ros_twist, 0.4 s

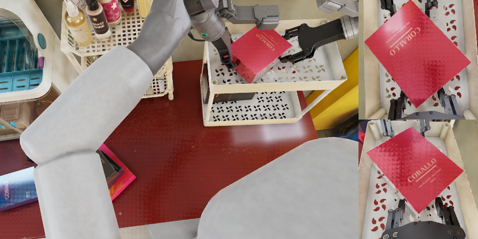R 390 -357 312, 38 67 -64, 90 -42 9, 54. L 434 -219 317, -5 -48 -87, -91 38 -16, 54. Camera 124 89 882, 34 -17 -93, -44 -90 0

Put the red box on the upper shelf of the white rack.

right_twist: {linear: {x: 0.000, y: -0.001, z: -0.030}, angular: {x: 0.00, y: 0.00, z: 0.00}}
right_gripper: {position: 0.052}
left_twist: {linear: {x: 0.000, y: 0.001, z: -0.029}, angular: {x: 0.00, y: 0.00, z: 0.00}}
left_gripper: {position: 0.052}
